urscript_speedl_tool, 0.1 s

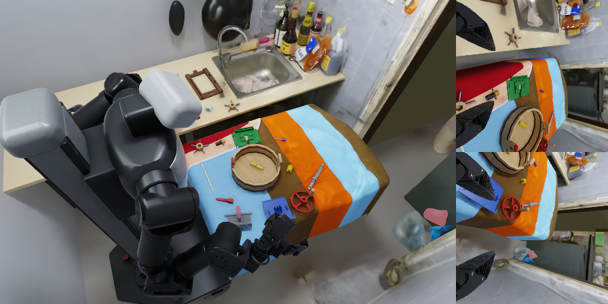R 232 956 348, 64 55 53, 64 -1 -77, 92. L -130 963 905, 82 56 10, 12 0 -99, 92. Camera 1146, 0 82 57, 100 0 0

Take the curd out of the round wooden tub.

speedl(in_tool([0.040, -0.049, -0.003, 0.23, -0.06, -0.22]), a=5) # right
rq_move(0) # right
speedl(in_tool([-0.001, -0.038, -0.008, -0.12, -0.34, 0.09]), a=5) # left
rq_move(0) # left
